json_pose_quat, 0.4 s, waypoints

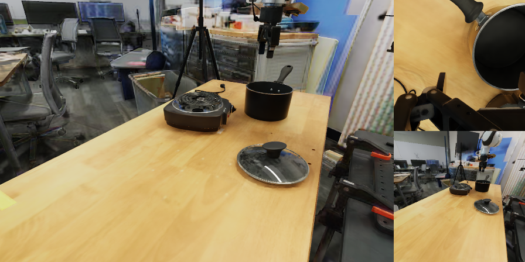R 558 -280 195, 0 0 -100, -64 77 0, 88. Camera 245 587 331, 52 -73 -45, -81 -59 1
{"arm": {"position": [0.558, -0.280, 0.195], "rotation": [0.000, -0.340, 0.941, 0.001], "gripper": 0.088}}

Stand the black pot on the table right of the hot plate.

{"done": true}
